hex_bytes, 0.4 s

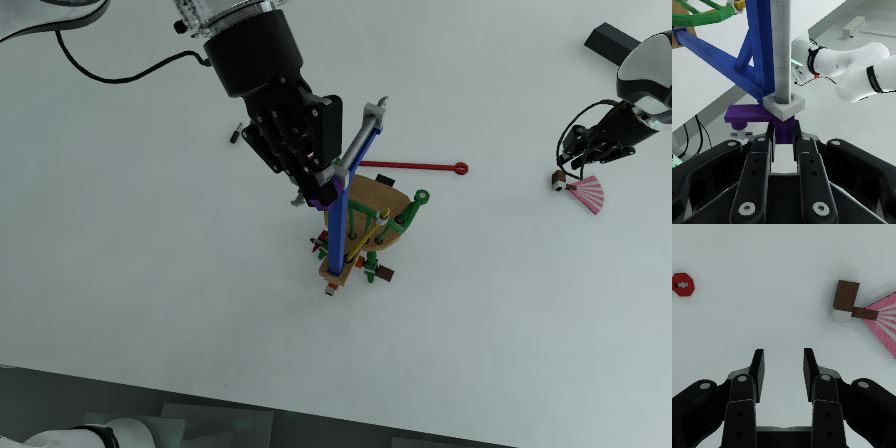R 503 627 467, -23 97 9, 97 24 -11, 34. L -14 319 197, 40 72 -57, 66 -66 -36, 18. Camera 756, 1 89 45, 100 -1 0

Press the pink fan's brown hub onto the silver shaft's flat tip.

8F398594272E7B68FC9BB800800800800800800FFF
